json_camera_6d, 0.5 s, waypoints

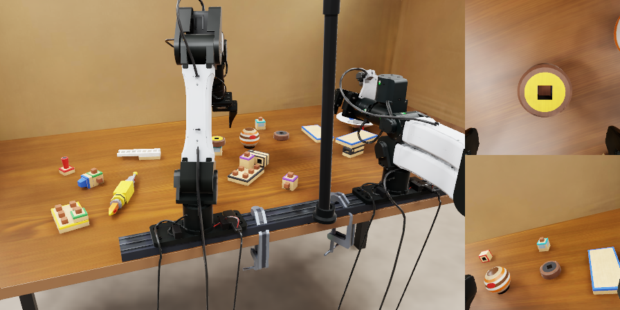R 303 -153 1161, -44 -32 84, 86 11 49, 95. L -52 -94 1234, 1 79 61, 100 -1 0, 86. Camera 517, -1 -92 -40
{"right": {"position": [0.303, -0.153, 1.161], "rotation": [0.256, -0.939, -0.230, 0.863, 0.115, 0.493], "gripper": 0.095}, "left": {"position": [-0.052, -0.094, 1.234], "rotation": [-0.002, -0.612, 0.791, 1.000, -0.006, -0.002], "gripper": 0.086}}

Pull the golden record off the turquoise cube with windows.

{"right": {"position": [0.303, -0.153, 1.161], "rotation": [0.256, -0.939, -0.230, 0.863, 0.114, 0.493], "gripper": 0.095}, "left": {"position": [-0.051, -0.075, 1.254], "rotation": [-0.002, -0.619, 0.786, 1.000, -0.007, -0.003], "gripper": 0.086}}
